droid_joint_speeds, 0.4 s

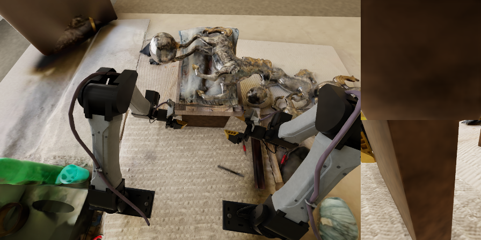R joints -18 135 46 19 -76 -64, 344 -162 93, 38 90 -21, 91 -41 -11, 94. L joints -3 142 60 14 75 66, 357 42 72, 5 -97 -25, -100 -6 2, 40. Camera 61 1 696, 42 9 -90, 12 -99 -5

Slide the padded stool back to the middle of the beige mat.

[0.04, 0.04, 0.02, 0.08, -0.05, -0.03, 0.00, 0.01, 0.00, -0.06, 0.23, 0.00, -0.18, 0.69]
